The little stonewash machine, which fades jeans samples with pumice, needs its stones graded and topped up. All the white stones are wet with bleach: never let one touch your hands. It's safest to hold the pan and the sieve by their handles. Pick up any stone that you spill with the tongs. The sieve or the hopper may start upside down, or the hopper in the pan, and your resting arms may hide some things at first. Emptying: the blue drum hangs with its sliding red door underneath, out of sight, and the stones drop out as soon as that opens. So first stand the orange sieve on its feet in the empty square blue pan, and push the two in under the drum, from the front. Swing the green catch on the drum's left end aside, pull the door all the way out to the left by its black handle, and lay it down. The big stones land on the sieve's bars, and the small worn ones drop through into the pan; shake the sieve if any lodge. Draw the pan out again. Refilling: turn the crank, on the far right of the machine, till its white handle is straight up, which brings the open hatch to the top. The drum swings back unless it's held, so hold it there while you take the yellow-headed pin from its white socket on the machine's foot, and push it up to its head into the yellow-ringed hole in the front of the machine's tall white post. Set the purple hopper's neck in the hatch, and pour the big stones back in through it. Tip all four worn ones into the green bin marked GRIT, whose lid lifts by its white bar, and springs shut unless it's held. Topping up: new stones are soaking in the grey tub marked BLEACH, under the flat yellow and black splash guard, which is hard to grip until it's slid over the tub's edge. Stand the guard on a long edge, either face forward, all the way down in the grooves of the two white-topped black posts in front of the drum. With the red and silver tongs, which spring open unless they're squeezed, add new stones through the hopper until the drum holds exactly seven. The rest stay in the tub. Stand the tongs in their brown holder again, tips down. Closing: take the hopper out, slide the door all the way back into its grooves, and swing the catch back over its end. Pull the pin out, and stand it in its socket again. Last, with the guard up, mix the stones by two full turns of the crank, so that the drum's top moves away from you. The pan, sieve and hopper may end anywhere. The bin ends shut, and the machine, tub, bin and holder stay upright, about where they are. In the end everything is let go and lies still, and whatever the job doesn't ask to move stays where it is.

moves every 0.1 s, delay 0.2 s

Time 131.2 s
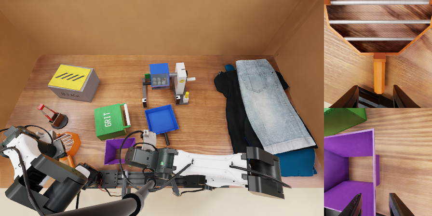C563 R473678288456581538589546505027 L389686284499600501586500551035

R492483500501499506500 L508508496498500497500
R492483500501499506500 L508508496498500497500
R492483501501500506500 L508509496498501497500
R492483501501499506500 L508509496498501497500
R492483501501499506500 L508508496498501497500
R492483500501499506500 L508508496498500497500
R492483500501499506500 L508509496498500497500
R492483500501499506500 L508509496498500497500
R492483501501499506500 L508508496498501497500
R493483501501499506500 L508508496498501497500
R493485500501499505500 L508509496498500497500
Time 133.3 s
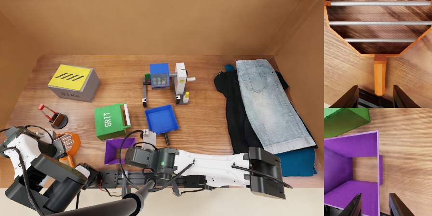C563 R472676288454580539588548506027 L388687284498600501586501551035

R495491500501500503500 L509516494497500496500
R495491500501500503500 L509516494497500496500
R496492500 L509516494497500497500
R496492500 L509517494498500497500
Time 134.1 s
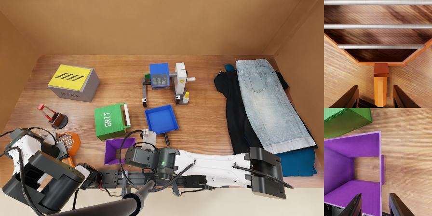C563 R472675288453579539587549506027 L388693284498600501586501552035

R496492500 L510517493497501496500
R496493500 L510517494498501497500
R497495500 L510517494498501496500
R498497500 L511517494498501496500
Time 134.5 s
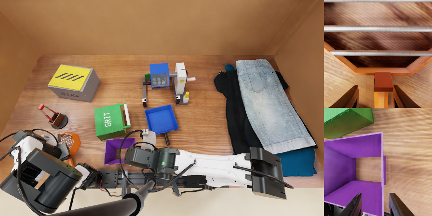C563 R472674288452579539587550506027 L388697284498600501586501551035

R498497500 L510517494498501496500
R498497500 L511517493497501496500
R498497500 L511514493497500496500
R498497500 L511511493498500496500
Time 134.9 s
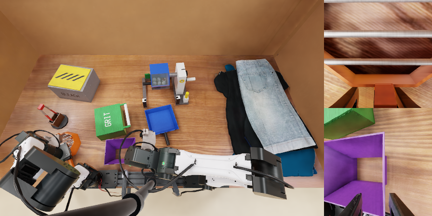C563 R472674289452579539587550506027 L388699284499600501586501551035

R498497500 L510508494498500497500
R499498500 L510508494498500497500
L510508494498501497500
L510508494498501497500
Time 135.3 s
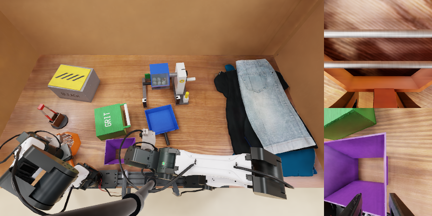C563 R471674289452578539586550506027 L388700284499600500586500551035

L510508495498500497500
L510508495498500497500
L510508495498500497500
L510508495498501497500
L510508494498501497500
L508506495499500497500
L507505496
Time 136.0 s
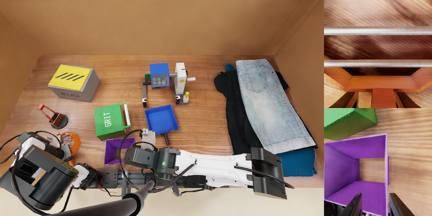C563 R471673289451578540586551506027 L389701283500600500586500551035

L507505497
L507505496
L507505496
L507505496
L506505496
L506505496
L506505496
L506505496
L506505496
L505504497
L503502499
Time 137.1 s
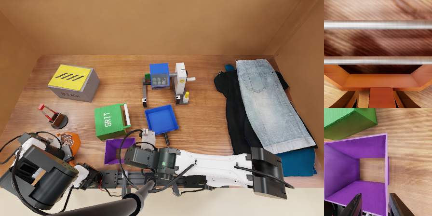C563 R471673289451578540586551506027 L390701283501600499586500551035

L502501500
L502501500
L502501500499500500465
L502501500500501500465
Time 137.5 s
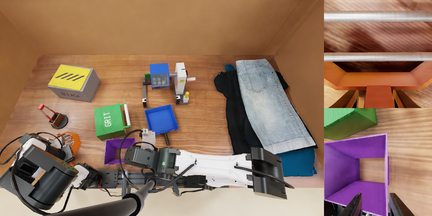C563 R471673289451578540586551506027 L390702282501600499586499551035

L502501500500500500485
L502501500500500500486
L502501500499500500486
L502501500
L502501499
L502501500
L502501500
L502501500
L502501500
L502501500
L502501500
R514488501504494504500 L505485502501501498490
R528476503509489507500 L508469504503502497490
R537467504512484510500 L516460515509505495490
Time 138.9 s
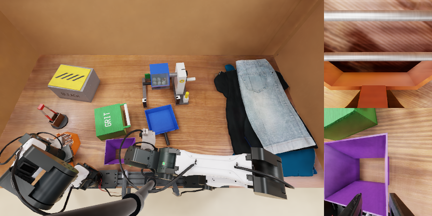C563 R472672288450577540585552507027 L391701282502600499586499551016

R539469505513481508500 L517457531518507496490
R537475504514479505500 L524460538523509493490
R532477501514476504500 L530462541525510490490
R525477501515474505500 L532461541526510488490
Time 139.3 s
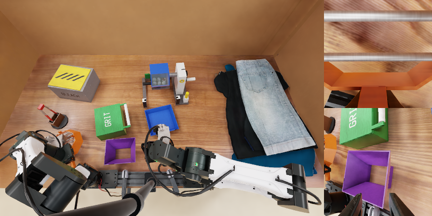C563 R485657292434561544574563524027 L399691284512599505588487546016

R520476500514472505500 L534460541527510488490
R513476498514470505500 L534459540527510488490
R507471496514467508500 L536458539528511487490
R500460497516465512505 L537457537527511486490
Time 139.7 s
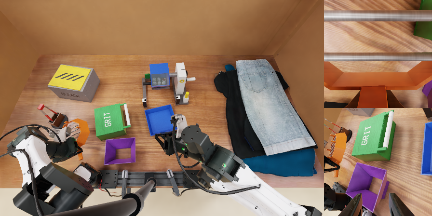C563 R497649299426550545567562541027 L410682293527594522588467533016

R496455499517464514505 L538455535528511486490
R492458502516464515500 L538454533528510485490
R492458505516465517500 L539453530528510485490
R491459509516467518500 L540452528527510484490
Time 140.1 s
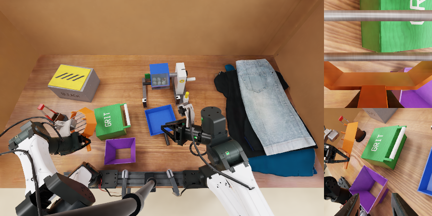C563 R500639306414538534551561561031 L422673300543582537585449515016

R492458512517469520500 L541451525527511483490
R480460502517472516500 L539452522525509483490
R469463493516476513500 L536453519523508484490
R468468485511481509500 L530458515519507485490
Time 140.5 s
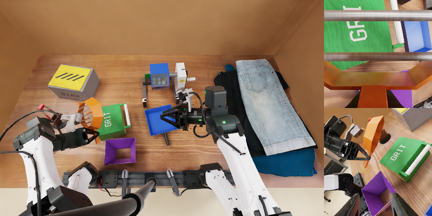C563 R498632313404524514525557578031 L433664306559566547577437493016

R481481488501488505500 L533458511518508483490
R493491494496493503500 L536457511520509482490
R498493497497496503500 L541454507521510480490
R498493497498496503500 L544457501516511477490
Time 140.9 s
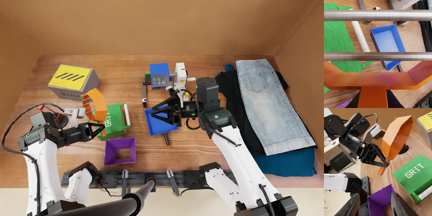C563 R490625311402518503512548587031 L441654312568550554570435472016

R498494496497496502500 L544459496512513475490
R499495495497495502500 L543462491508513474490
R499495495498495502500 L541466488505514475490
R499494496498496502500 L540469486501515476490
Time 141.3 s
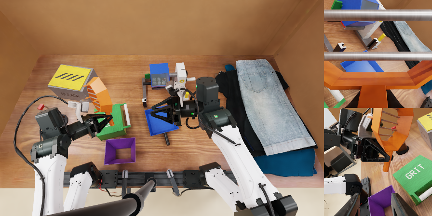C563 R490625311402517503512549587031 L452641316580521557557441443015

R499494496499496502500 L537473487499515477490
R499494496499496502500 L534477489498513479490
R499494496499496502500 L521488494493508485490
R499494496499496502500 L517490500493506487490
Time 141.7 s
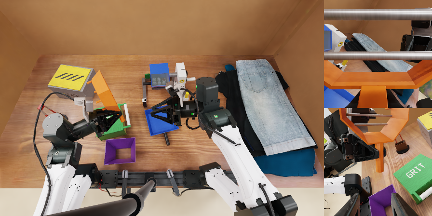C563 R490625311402517503512549586031 L465629311591494542532447422016

R499494496499496502500 L517486501499505489490
R499495497499496502500 L519484499502505490490
R499497498499497502500 L512491501499502493490
R499498499 L509491502500501494490
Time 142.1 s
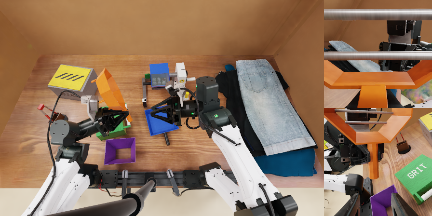C563 R490624310401516501509550586031 L472624310593483533519445419016

R500499499 L508489501502502494490
L509489499503502494490
L509492500501502495490
L508492499501502495490
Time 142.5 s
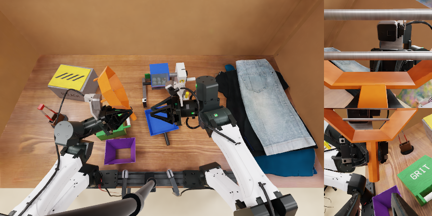C563 R490623310401516500508550586031 L475622311592476530514448416016

L507491499502502496490
L507491499502502496490
L507491499502502496490
L505491498502501496490
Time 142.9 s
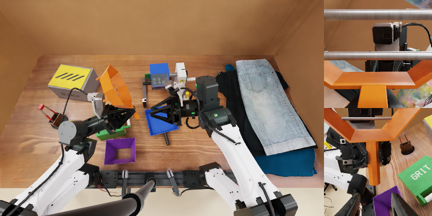C563 R490623310401515500507550586031 L477621311592474528511449415016

L502493499
L501493499
L501495499
L501495498
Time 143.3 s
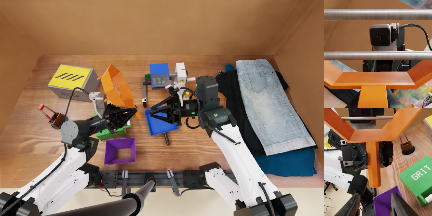C563 R490623310401515499507550586031 L478620311592471527509450414016

L501495498
L501495498
L501495498
L501495498
L501495498
L501495498
L501495498
L501496498
L500496499
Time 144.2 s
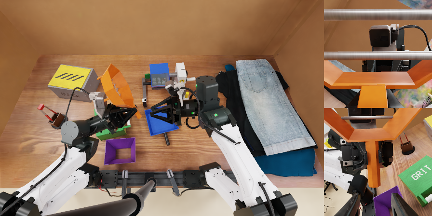C563 R490623310401515499507550586031 L478620311592471527509449414016

L500496499
L500496499
L500496499
L500496499
L500497499
L500497499
L500497498
L500497498
L500497498
L500497499
L500497499
L500497499
L500497499
L500497499
L500497499
R489502499499495499500 L500497499
R481504497499492499500 L500497499
R481502498500492499500 L500498500
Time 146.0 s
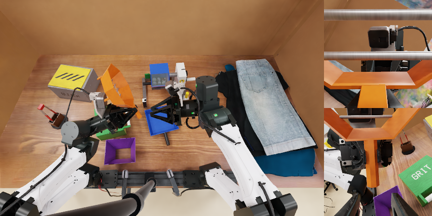C563 R489624310401515498506551586031 L478619311592470527509449414016

R484495497503493500500
R485492498504494501500
R485491498504494501500
R488491499504495501500
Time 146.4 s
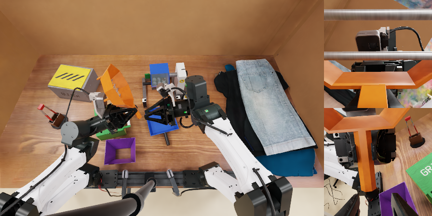C563 R483628308402517488499555584031 L478619310592470527509449414016

R489490500504496501500
R490490499505496502500
R490490499505496502500
R490490498504496502500
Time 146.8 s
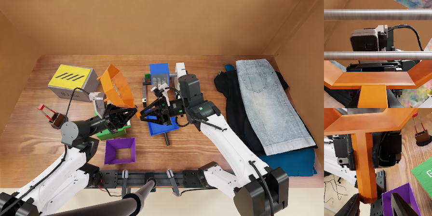C563 R479629308403517483495555583031 L478619310592470527509449414016

R490490499504496502500
R493489499504497502500
R496488500503498501500
R498488500504499502500
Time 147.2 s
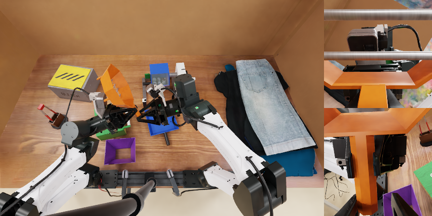C563 R477629307403517480492555583031 L478619310592470527509449414016

R498488500504499502500
R498490500504499502500
R498490500503499501500
R498490500503499501500
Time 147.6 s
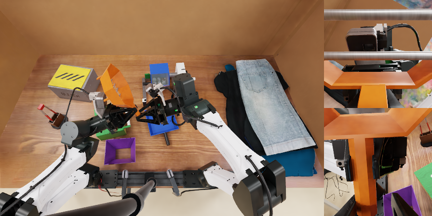C563 R477629307403517480492554584031 L478619310592470527508450414016

R498490500503499502500
R498490500504499502500
R498490500503499501500
R498491499503499501500
